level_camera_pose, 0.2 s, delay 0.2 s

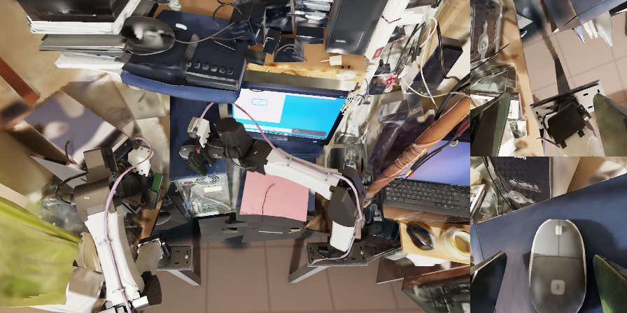R -147 723 439, -91 33 25, 27 0 96, 86. L -273 714 303, 20 82 54, 93 1 -36, 83. Camera 1002, -1 86 51, 100 1 0
R463681360409533525527500596086 L432679326520582554593501464083

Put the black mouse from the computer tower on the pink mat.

R464687361411535528530500595087 L432679326520581554593501464083
